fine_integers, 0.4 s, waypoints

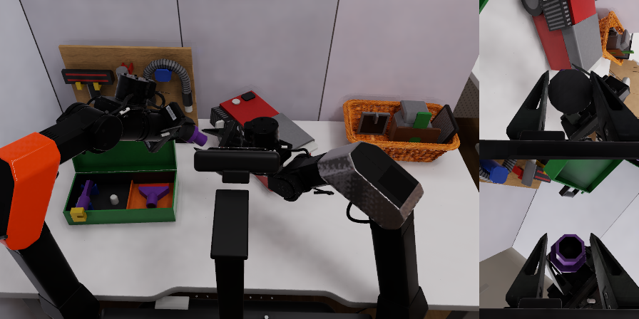R 317 86 212, 51 84 -18, -79 37 -49, 42. L 318 118 238, 62 -54 -57, 12 -65 75, 40. Camera -385 -19 859, 70 2 -71, 3 -100 0
31734,8620,21215,-12377,12561,3699,4194,31776,11826,23802,22179,4846,7024,3983

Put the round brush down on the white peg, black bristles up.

29398,4640,22344,-12297,12507,3605,4292,31788,12077,23703,22231,4887,7026,2658
